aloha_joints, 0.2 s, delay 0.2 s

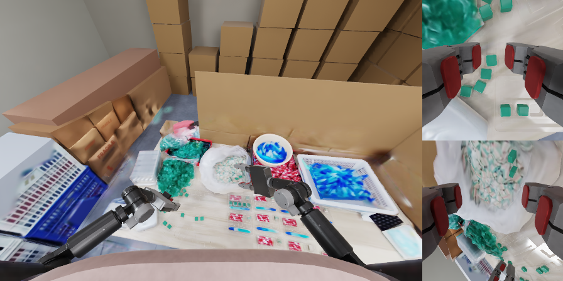R joints -92 104 -113 87 -4 -48 -93, 542 -184 133, 57 37 -73, -72 -21 -66, 104. L joints -90 -95 133 -79 7 66 -11, 405 220 28, 25 -17 -95, -58 -81 -1, 44. Torso joints 249. Base. Camera 79 -1 943, 68 -1 -73, -1 -100 1
[-1.572, -1.665, 2.322, -1.381, 0.118, 1.145, -0.189, 0.42, -1.607, 1.817, -1.968, 1.511, -0.073, -0.840, -1.619, 0.98, 0.249, 0.000, 0.000, 0.000]

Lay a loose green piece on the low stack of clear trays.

[-1.575, -1.668, 2.316, -1.320, 0.120, 1.087, -0.189, 0.34, -1.607, 1.817, -1.968, 1.511, -0.073, -0.840, -1.620, 1.00, 0.249, 0.000, 0.000, 0.000]
